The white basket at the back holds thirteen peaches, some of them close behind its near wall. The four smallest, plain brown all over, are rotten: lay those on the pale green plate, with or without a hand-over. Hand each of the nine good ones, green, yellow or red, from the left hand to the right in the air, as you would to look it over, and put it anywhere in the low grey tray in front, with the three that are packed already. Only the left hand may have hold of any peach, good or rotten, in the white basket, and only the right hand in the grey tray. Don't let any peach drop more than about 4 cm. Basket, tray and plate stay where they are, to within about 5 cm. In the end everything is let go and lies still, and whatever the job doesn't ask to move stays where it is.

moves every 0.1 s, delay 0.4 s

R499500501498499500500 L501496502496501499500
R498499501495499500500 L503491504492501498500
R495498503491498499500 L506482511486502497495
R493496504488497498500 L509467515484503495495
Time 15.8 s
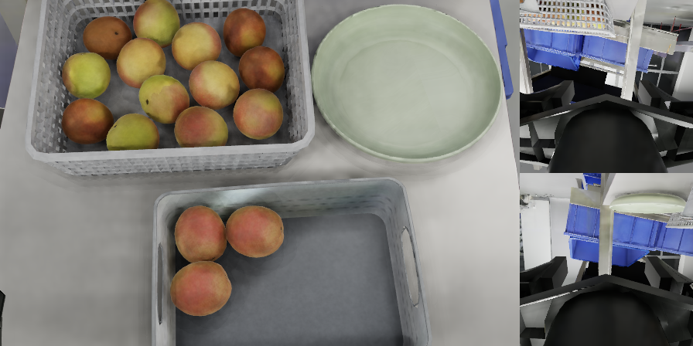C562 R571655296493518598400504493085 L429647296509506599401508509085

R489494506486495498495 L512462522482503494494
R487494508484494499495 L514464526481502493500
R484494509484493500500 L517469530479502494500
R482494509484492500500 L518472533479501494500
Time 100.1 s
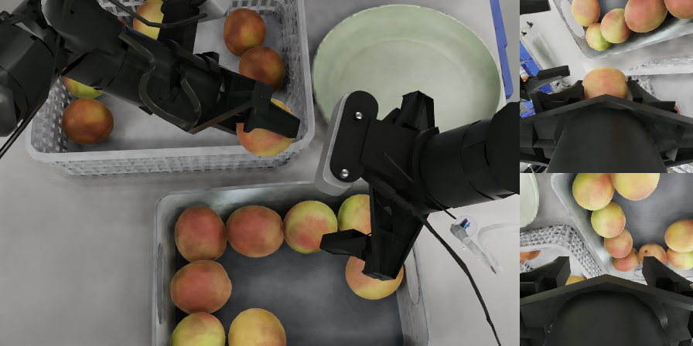C562 R513653321447582523476512404079 L498652337573568506434567535050

R486477511500497519500 L501490500495490490500
R485475510500497518500 L501491501495491490500
R486476509501498515500 L501491503497493492500
R487476508500499516500 L501491503498494492500
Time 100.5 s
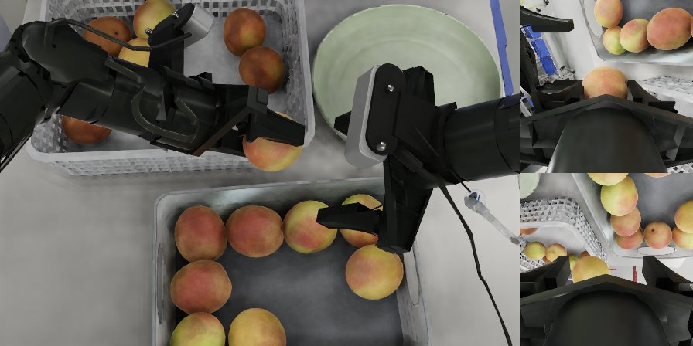C562 R511650325432570520482510402079 L499651333579560510439577521050

R487475508500498517500 L501491502498494492500
R487475508500498516500 L501491501498494492500
R487476506500499514500 L501492503499496494500
R488477505500501512500 L501492504500498496500
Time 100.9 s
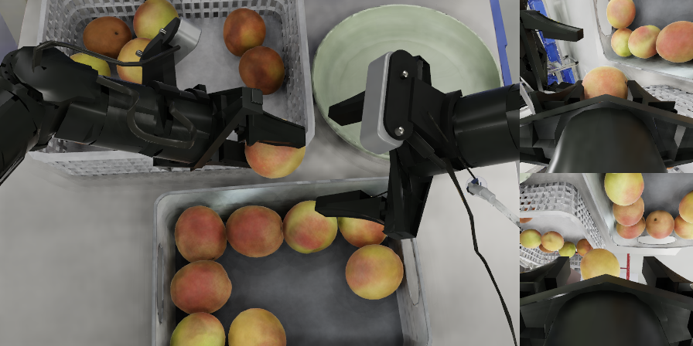C562 R510649327425564516486509401079 L500651332582555513444582510050

R489478503500501511500 L501492504501499497500
R489478503500501510500 L501493504
R490479503499501510500 L501493504
R490479503499502510500 L501493503
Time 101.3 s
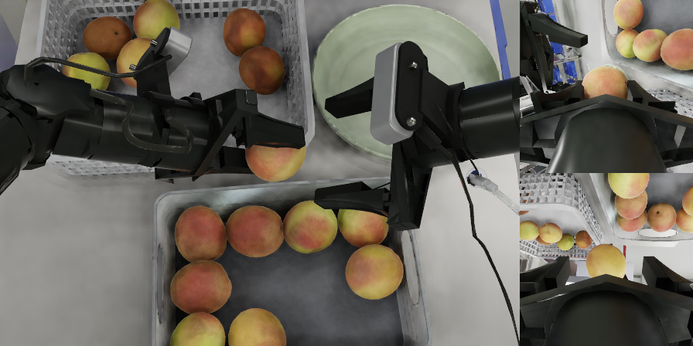C562 R509648328420559514489508401079 L500650331584551516447585505050

R491481502499502509500 L500494503
R493486502500501506500 L500495503
R495490501500501504500 L500496502
R497494500 L500497501
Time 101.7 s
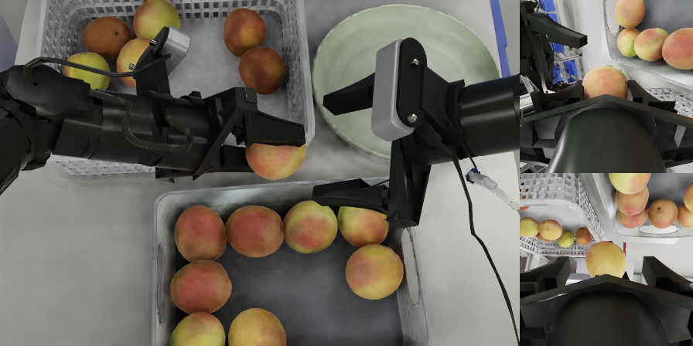C562 R509646329419557514488507401079 L500650331585551517448585505050

R498497499
R499498499
hold
hold
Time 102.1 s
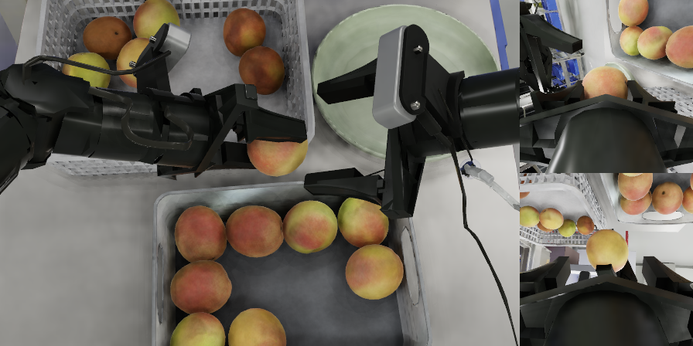C562 R507643330416553515487506401079 L500649331585550518449586505050

hold
hold
hold
hold
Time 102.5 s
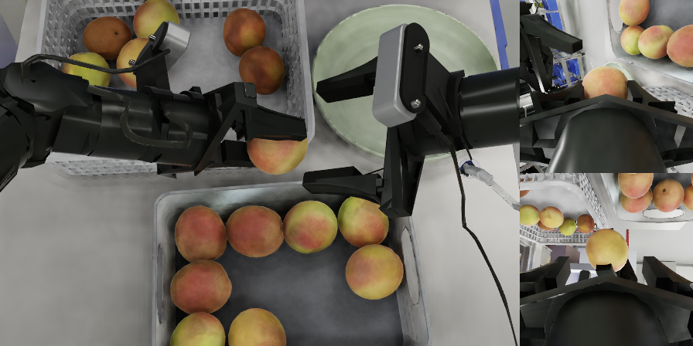C562 R507643330416552515486506401079 L500648332585549518449586506050

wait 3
R495504501
R489508502
R486511504
R485514507
R487515508
R490513508
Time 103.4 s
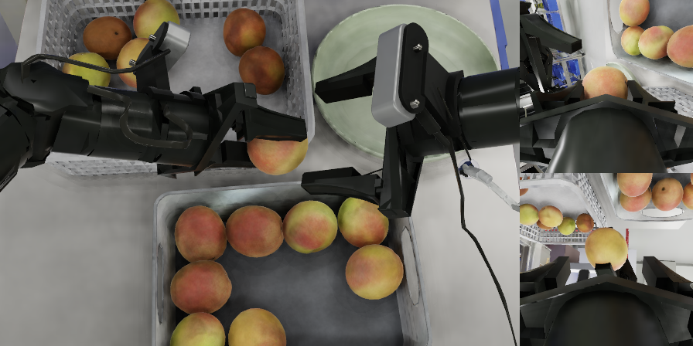C562 R506642329416552515487506401079 L500648331585549517449586506050

R493510507
R494509506501501500495
R494508506501501500495
R493509506
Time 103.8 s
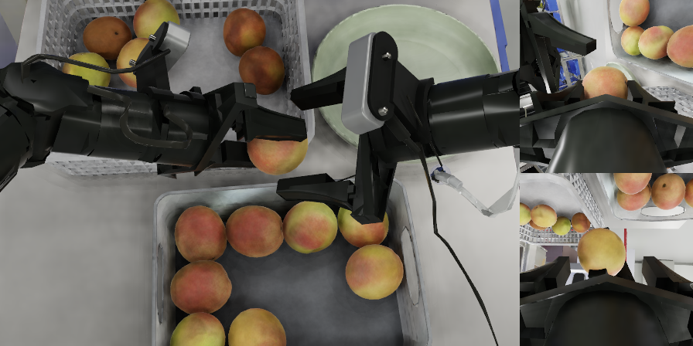C562 R501645329415552514487505401079 L500648331585549517449586506050

R494509505
R496508505500501499495
R498506505501501499495
R499505505501501499491
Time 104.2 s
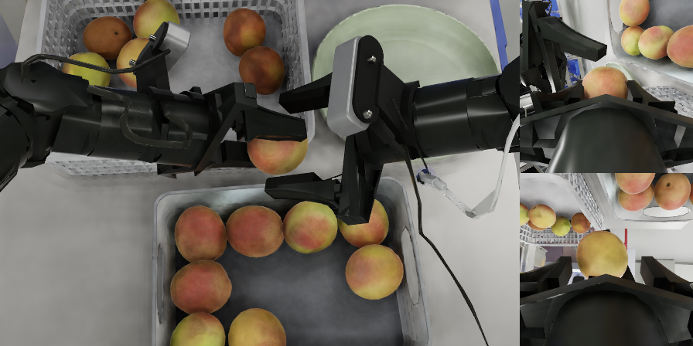C562 R499646329415551514487505401075 L500648331585549517449586506050

R500504505501501499491
R500504505501501499491
R500504504501500499491
R500504503500500500491
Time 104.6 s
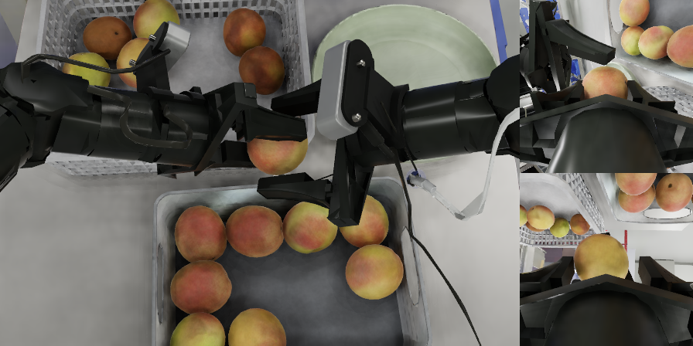C562 R497648330415551514487506401069 L500648331585549517449586506050

R500503501500500500491
R500503500500500500491
R500503500500500499491
R501502500499500499491
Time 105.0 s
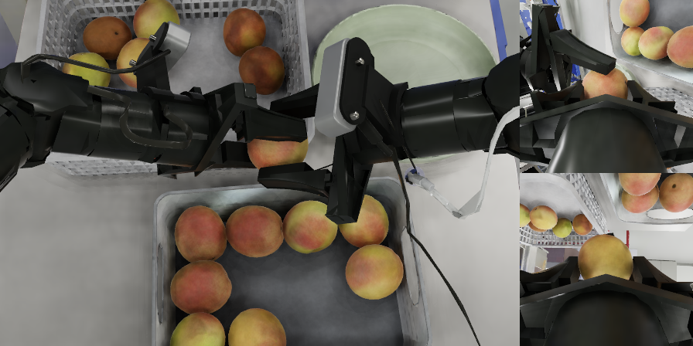C562 R497648331416551515486506401055 L500648331585549517449586506050

R501502500499500500491
R500502500500500500495
R501502500500500499495
R501501500500500499495
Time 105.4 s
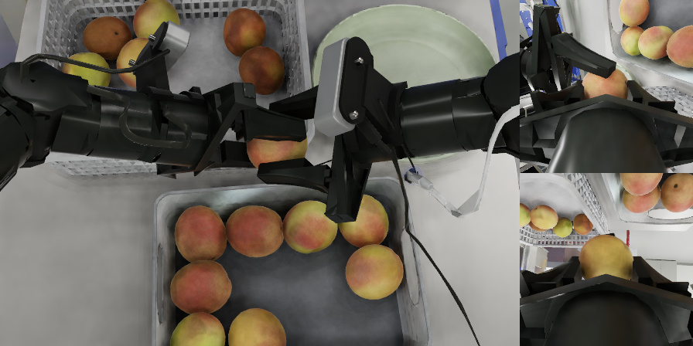C562 R497648331415551515486506401050 L500648331585549517449586506050

R500501500500500500506 L499499500500500500525
L499499500500500500525
R508498496499502498500 L493496499500500500514
R515493492498504497500 L487494497
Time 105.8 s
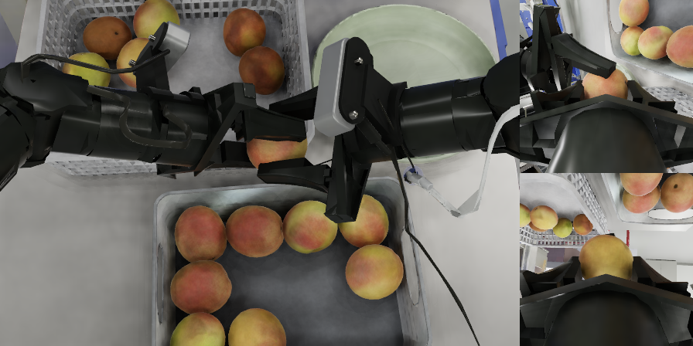C562 R497648331415551515486506401049 L500649331585549517449586505050

R518495487495508494500 L475489495
R517497484493512491500 L466487493499501502500
R512499487494511492500 L471493492499502503500
R511501487494512491500 L479504506501502507500
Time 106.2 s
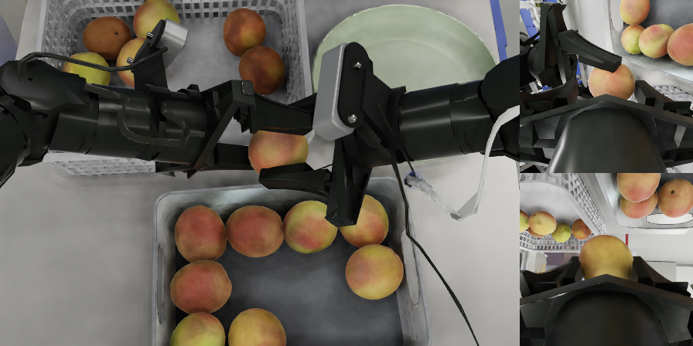C562 R498650330417553514486504401050 L499647332586548518450586506074

R511503486493514490500 L486513522503501511500
R510502490494513492500 L490515525503501510500
R511503492495513492500 L493520530503500511500
R512504492495514490500 L496523535504500513500
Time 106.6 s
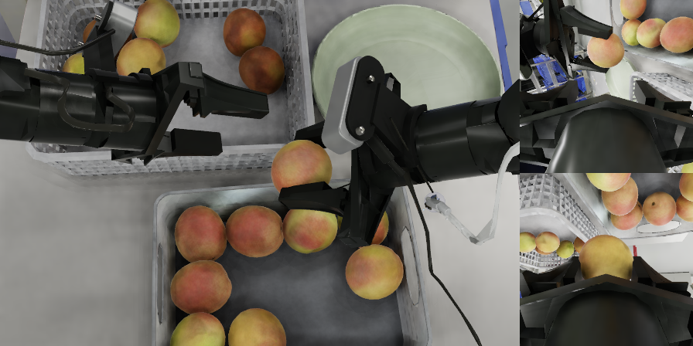C562 R502651325424562517477499403050 L490641332585548520450586507074

R511503494496513491500 L497522533504499512500
R512503494496514490500 L497522536505499512500
R512504494496515490500 L499522538506499513500
R511503496497514491500 L500519535507498512500
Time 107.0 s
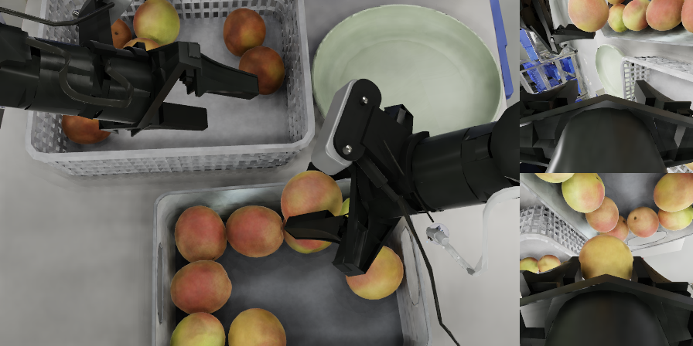C562 R505653318433572518466491406050 L487644340581555521442580512074

R512504495496514490500 L499519537508498514500
R513505493496515489500 L499518540509498515500
R510503497498512491500 L499514534509498512500
R511502497498513490500 L498513534510498514500
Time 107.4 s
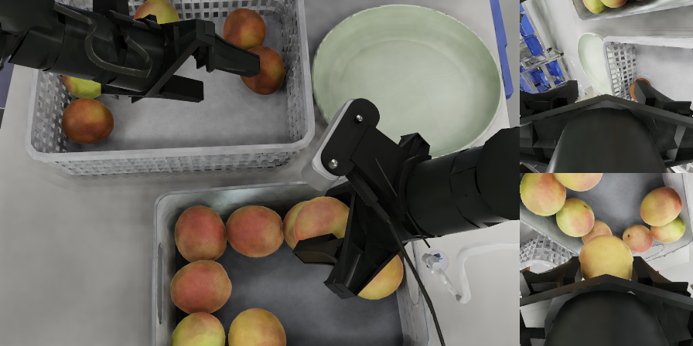C562 R508655313444581519453488412050 L486650351574564522433572516074

R512503495497514488500 L497512538512497515500
R513502494496516487500 L497512543514497518500
R512501496497515488500 L497510542515497519500
R509501500499512490500 L497506537514498516500
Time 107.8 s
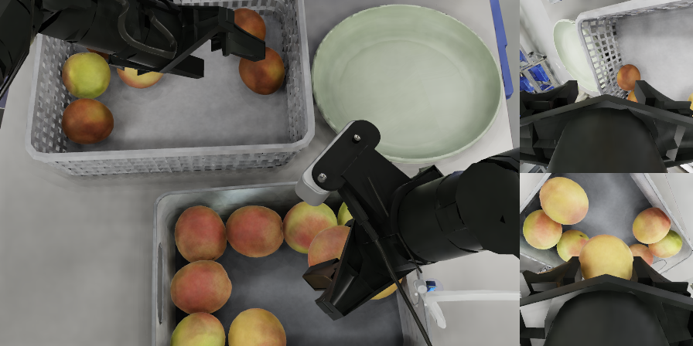C562 R512658307457589516440486421050 L486656361565572524424562521074

R508501502500511491500 L497502532514498515500
R507502503500509492500 L497499528513498513500
R507503505501508492500 L497496525513498512500
R506504507502506492500 L497493522512499510500
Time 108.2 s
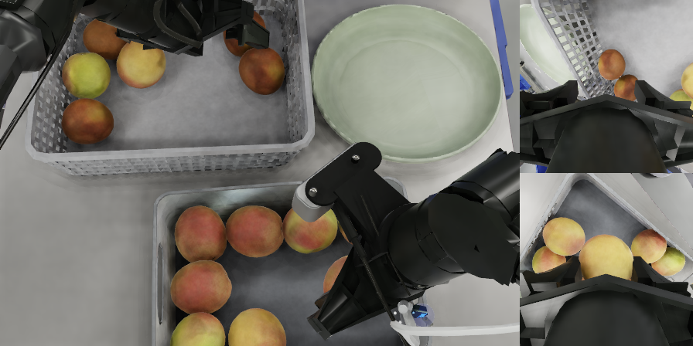C562 R516660301472595512427487433050 L486662372552580530415546525074

R505504508502504493500 L497491520512499509500
R504502510503502495500 L496488516511499507500
R504502510503502495500 L497487516511498506500
R505502509503503495500 L497487517512498507500
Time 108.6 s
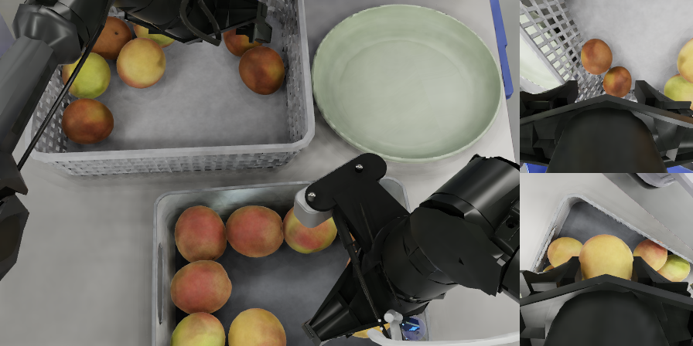C562 R517661297481598508420489442050 L486667378542584535410533528074

R506503508503503494500 L497487519512499507500
R506504508503503494500 L497486519513499508500
R505503510504502495500 L497485516512499506500
R504502512504501496500 L497483514511499504500
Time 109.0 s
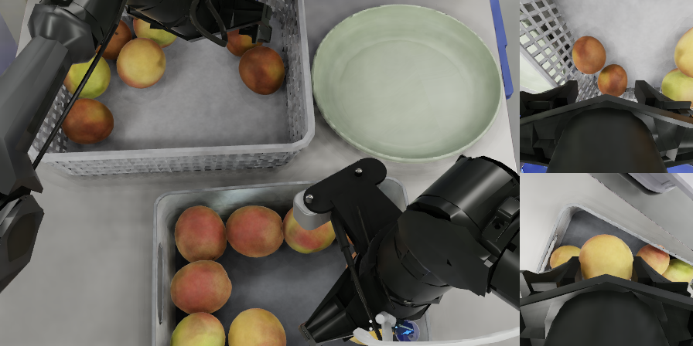C562 R518661296485599506417491445050 L485668380537585537408527529074

R503501513505500496500 L498481513510499503500
R503501513505499497500 L497481513510499502500
R503502513505499497500 L497481512510499502500
R503502513505499497500 L497482511510499502500
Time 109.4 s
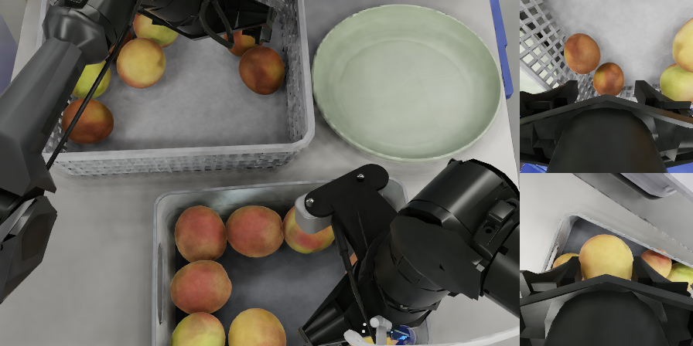C562 R519662294488599504414492449050 L485670382533586538407522530074

R502501511505499498500 L498482511510499502500
R501500509504499499500 L499485508507499501500
R499499506 L500491505504499500500
R499500503 L500496503
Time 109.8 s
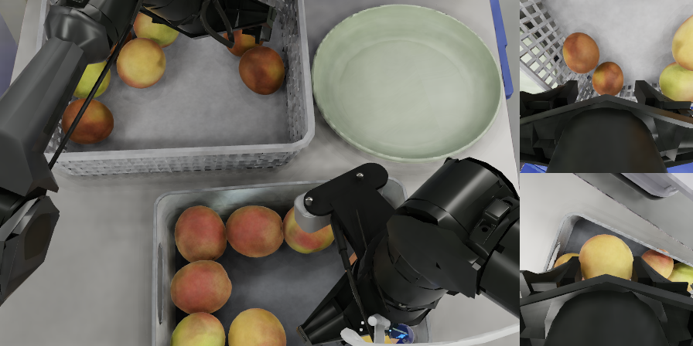C562 R519662295490599505414494449050 L485670383532586539407520531074

L500497502
L500498501
hold
hold
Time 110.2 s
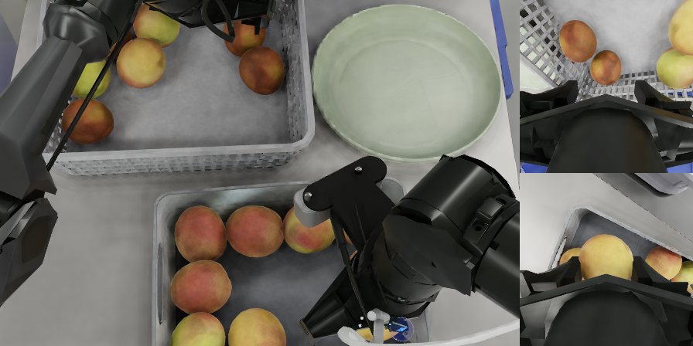C562 R520662297491599508415497448050 L485666385530584545407517531074

hold
hold
R501507499498500498500 L501507502500500500495
R502515499496500496500 L503513504500500501495
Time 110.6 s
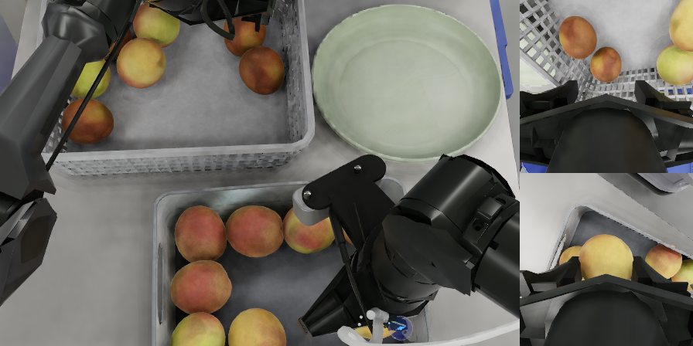C562 R519662298491599509415497448050 L485665386530583546407517531074

R502524498493500493500 L506522506500500501491
R503528497491500491500 L508528507499500501492
R503525497492500491500 L507527507
R504521496493500493500 L506523506
R503515496494500494500 L505517506
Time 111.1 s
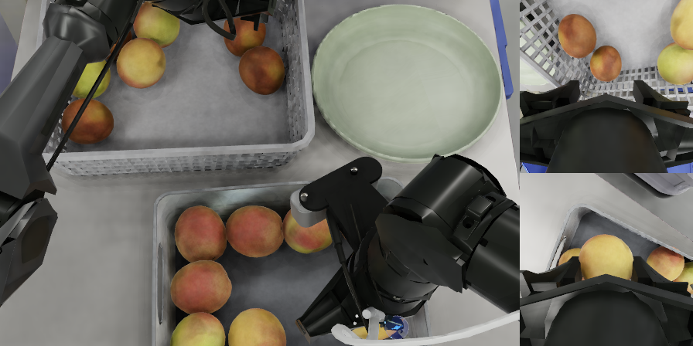C562 R519665298493600506415498448050 L485666386530583547406517531068

R503512497495500495500 L505512506
R503510497496500496500 L504510505
R502505497497500498500 L503507504
R502504497 L502506503
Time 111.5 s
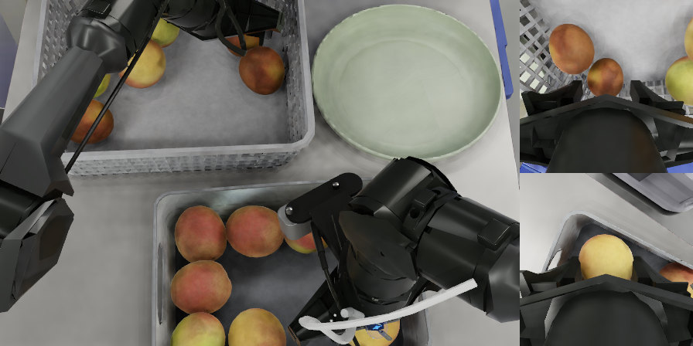C562 R520673298502600499415501448050 L487675388530584545406516531062

R503505497 L503506503
R503507496498500498500 L503507504
R504507495498501498500 L503507503
R505506494498501498514 L502506503501500500495
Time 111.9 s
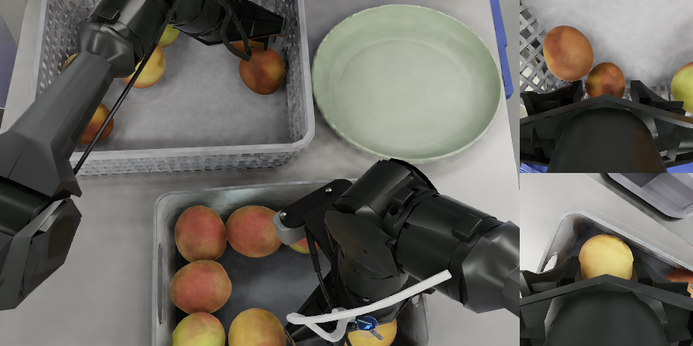C562 R520677298505600496415502448050 L488678389530584545406516531062

R505504494498500498511 L501504502501500500495
R505503494498500498505 L501503502501500500491
R505502495498500498500 L500504500500501500491
R506502495498500498500 L500503500499501500491
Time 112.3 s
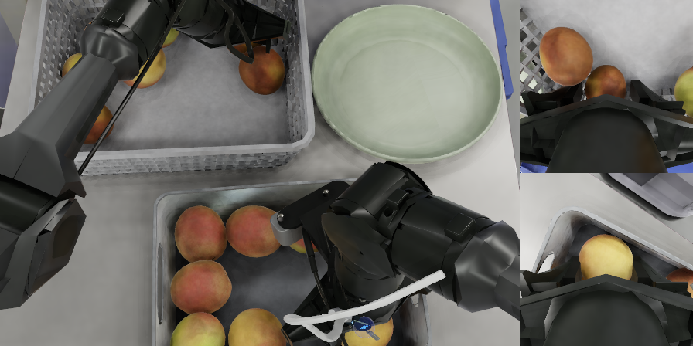C562 R519678298504600496415502448050 L488680389530584545406516531062

R506502494497500498500 L500503499499500500491
R506502494497500498500 L500503499499500500491
R505502495 L500503499499500500491
R504501496 L500503499499500500491
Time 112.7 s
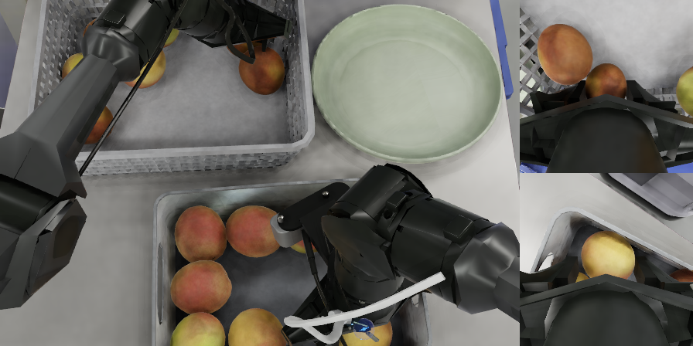C562 R519679298504600496415502448061 L489680390530583547406516531049

R503500497 L500502499499500500491
R503500498 L500502499499500500491
R502500498 L500502499499500500495
L500501499500500500495
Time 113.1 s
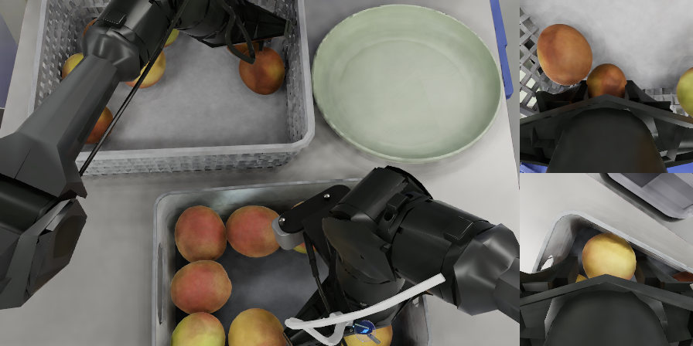C562 R520679297505600496415502448061 L489680390530583547406516531042

L500501499500500500495
L500501500500500500506
hold
hold
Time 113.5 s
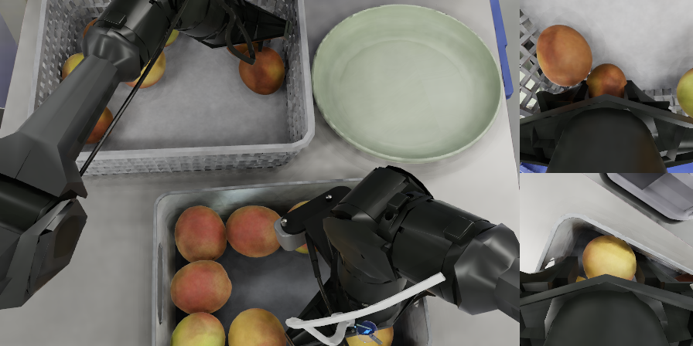C562 R520680297506600495415502448061 L489680390530583547406516531041

hold
R499491501502500501500 L499495500
R498483503504500503500 L499489500
R495468506508500508500 L498479500
R492456509512499513500 L497469501502500499500
R490456515515495516500 L496457501504499497500
R489461519515491517500 L495448500506499495500
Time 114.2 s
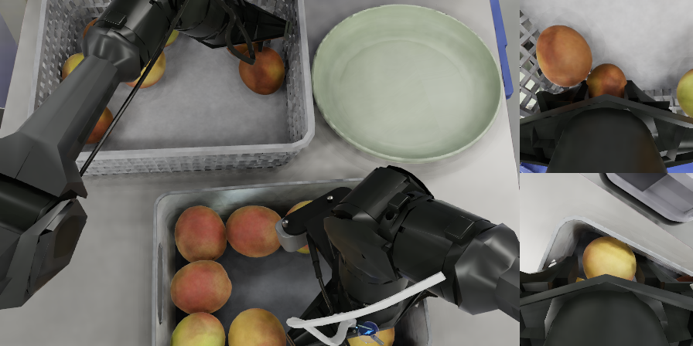C562 R521679297506600494415502448061 L489680390530583547406516531041

R486470523515488517519 L497444490503499492500
R485476525515486517519 L500446481500499489500
R486483520512490513509 L499463484498499491500
R487484520511490513500 L501476477496499491500
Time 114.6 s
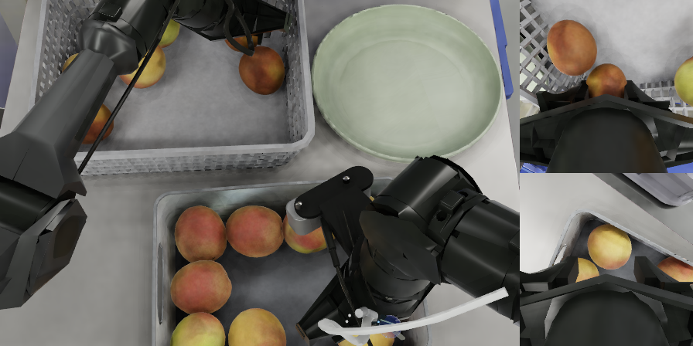C562 R520669298497600503415499447061 L489676389530584545407516532041

R486483522512489514500 L503483469494499490500
R486484520511491513500 L503486475496499491500
R485482521513490514500 L505483475498499490500
R485480523514490515500 L507483471498500489500
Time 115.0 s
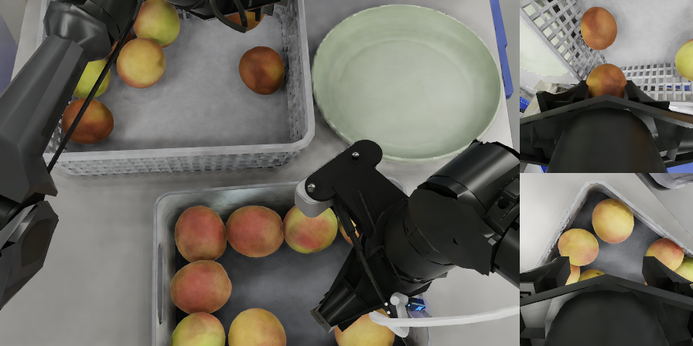C562 R519663303482598511424494435079 L490661385537580546408524532041

R486481521512492514500 L507487476498500490500
R485480522513491514500 L509488473497500489500
R485478524514490516500 L510489469496500488500
R486479522513492514500 L510491474497501490500
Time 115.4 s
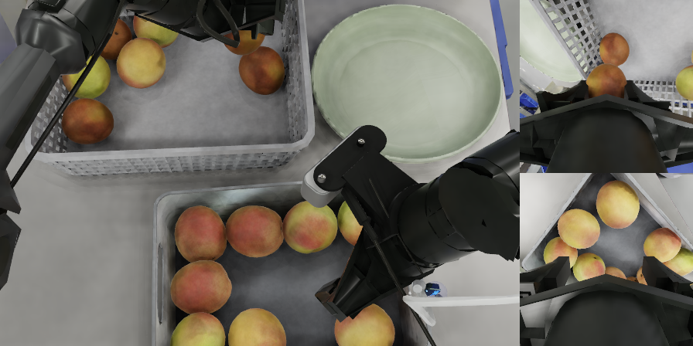C562 R517660307470594515434490426079 L490658373544581540410535528041

R486477524514492515500 L512490472496501489500
R486476525514491517500 L513491467494501487500
R485474528516489518500 L513492463491501485500
R485474529516488519500 L513493464491501484500
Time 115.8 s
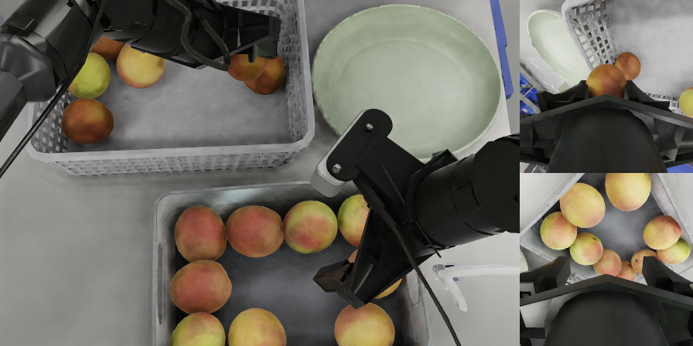C562 R515657311457589517446489417079 L492655362552578536414545525041

R485476529515489518500 L513494465489501482500
R486476527513490517500 L512495468489501482500
R487477522511492515500 L510496474489501484500
R488477519509493515500 L509496478490501485500
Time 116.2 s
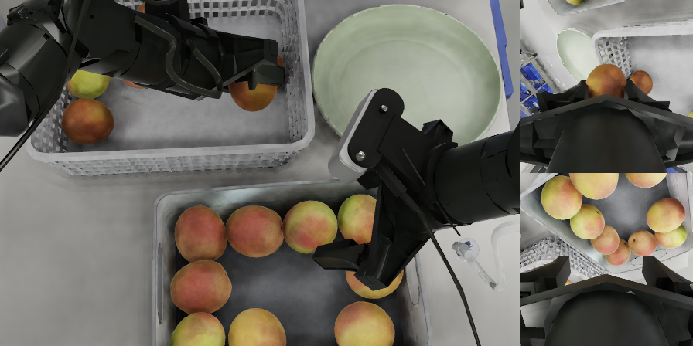C562 R513653316442579518460492409079 L494652351561573531421557522041

R488478517508494514500 L508497482490501486500
R489479515507495513500 L508499483490502487500
R489479513506496511500 L507499484490502488500
R490480512505497511500 L507499485491503489500
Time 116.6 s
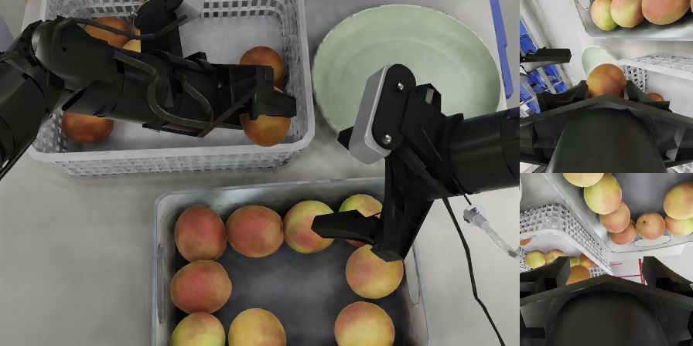C562 R511650322430569518474499404079 L497650340572564525431571517041

R491481509503499509500 L507499489492503492500
R491481509503499509500 L507499488492504492500
R491480509503498510500 L508499487491504491500
R490480510503497511500 L508499484491504489500
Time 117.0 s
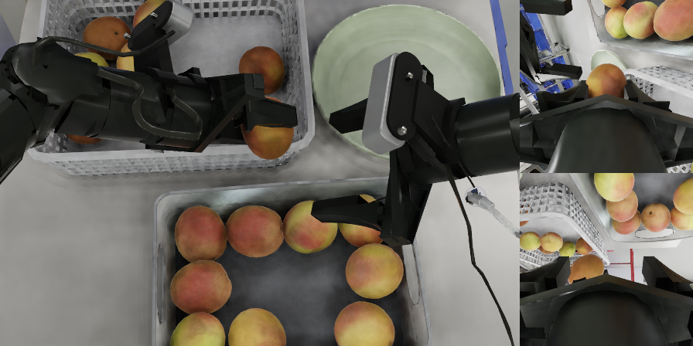C562 R510648325423562516482503402079 L498649337578558524438578512041

R490480509503498510500 L508499485491504490500
R491481507502499509500 L507499488492504492500
R492482505501501508500 L507499491493504493500
R492482504501501508500 L507499492494504494500
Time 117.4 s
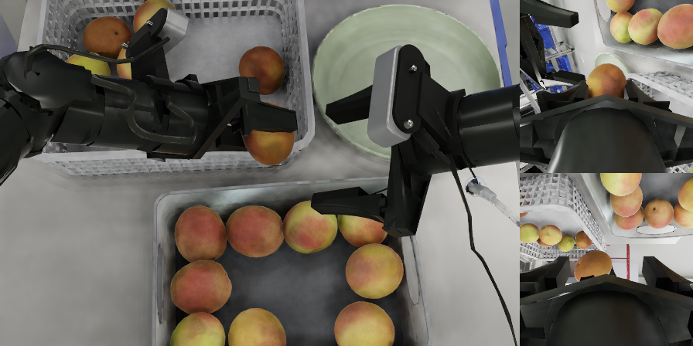C562 R509647327421559515485505401079 L498649335580555523442581510041

R492482504500502507500 L507499492494505494500
R493483504500502507500 L507499492494505494500
R494486503500501506500 L506500493495504495500
R496490501500501504500 L505501495496503497500
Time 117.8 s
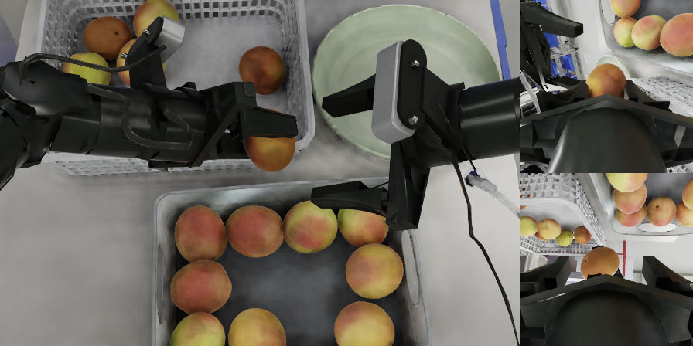C562 R509647328419557514488507401079 L498649333582553523444583508041

R498494501 L503501497498502498500
R499498500 L502500499
L501499499
hold
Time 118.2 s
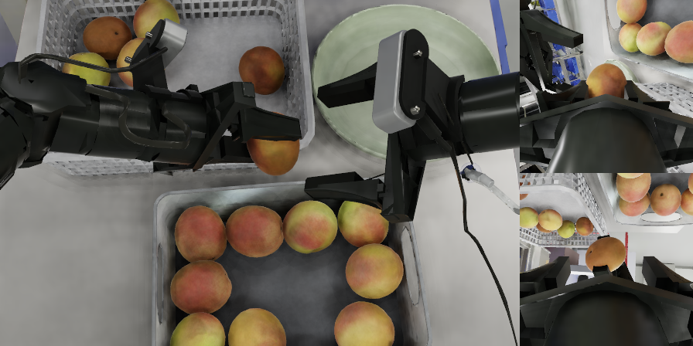C562 R507643329416553515487506401079 L500648332584550519448585506041

hold
hold
R495503500
R489508500
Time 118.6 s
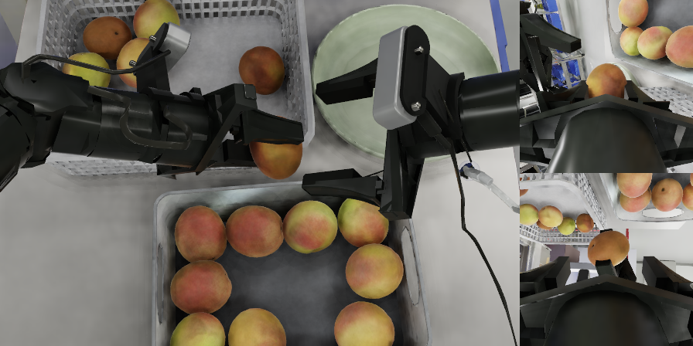C562 R507643329416552515486506401079 L500649331585549517449586506041

R485511502
R484515503
R486516503
R489514503
R492511502
R493510502500500499495
R493510502500500499495
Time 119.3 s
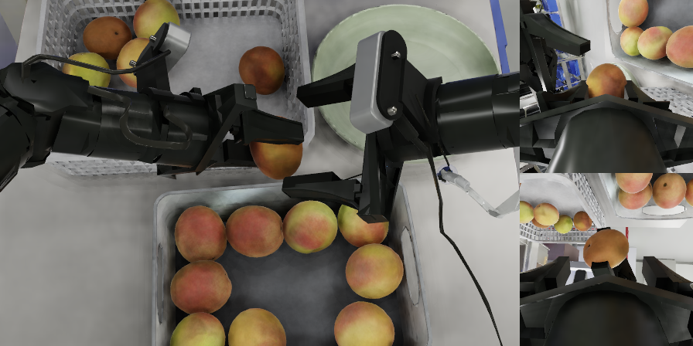C562 R502644329415551515487506401079 L500649331585549517449586506041

R493510502
R493508502
R495506502501500499495
R496505502501500499495
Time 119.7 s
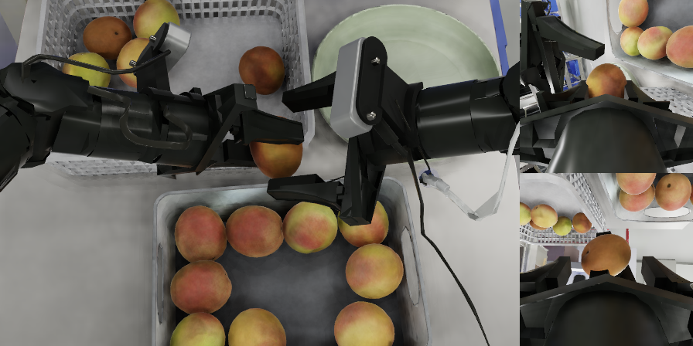C562 R499647329415551515486506401076 L500649331585549517449586506041

R498504501501500499491
R499503501501500499491
R499502501501500499491
R500502501501500499491
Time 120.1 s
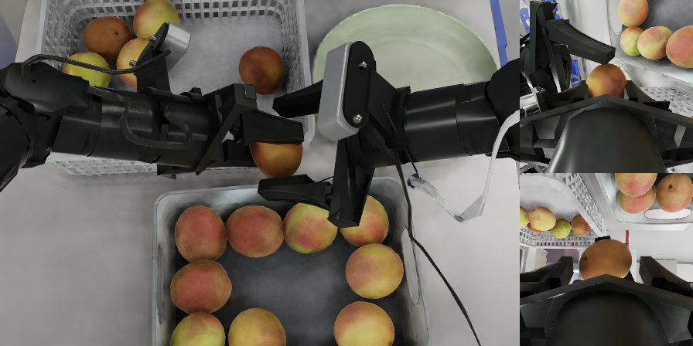C562 R497648330415551514486505401072 L500649331585549517449586506041

R500502501501500499491
R500502500501500499491
R500502500501499499491
R500502500500499500491
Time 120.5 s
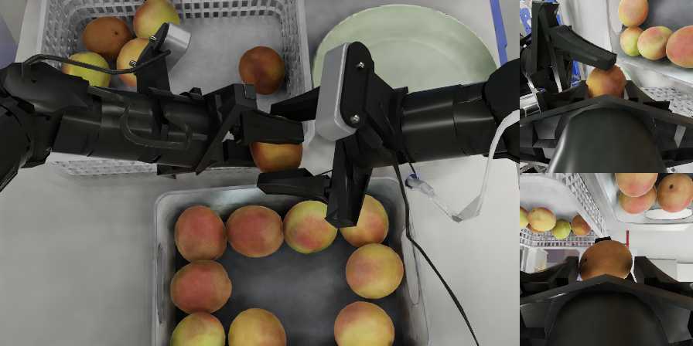C562 R497649330415551515486505401058 L500649331585549517449586506041

R500501499500500500491
R500501499500500500491
R500501499500500500491
R500501499500499500491
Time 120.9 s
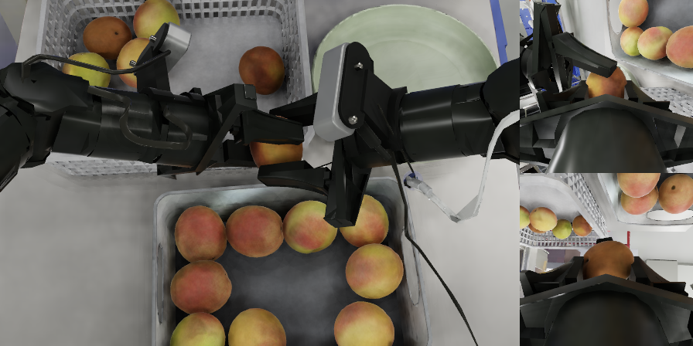C562 R497649330416551515486506401045 L500649331585549517449586506041

R500501499500500500491
R500501499500500500495
R500501499500500500495 L499500501500500500525
R500501499499500500495 L499500501499500500525
